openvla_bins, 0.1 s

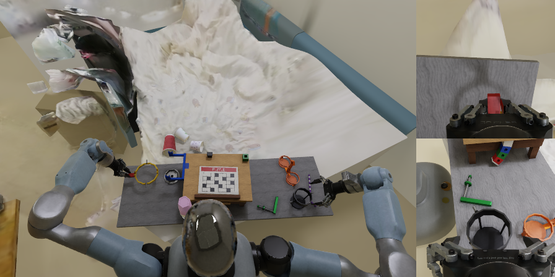R 497 272 1131, -55 38 74, 15 -83 54, 103. L -426 198 1263, 29 51 81, -12 -82 56, 22. Camera 1296, -2 -56 -83

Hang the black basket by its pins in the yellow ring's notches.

128 128 128 128 128 128 255 137 118 119 128 131 131 0
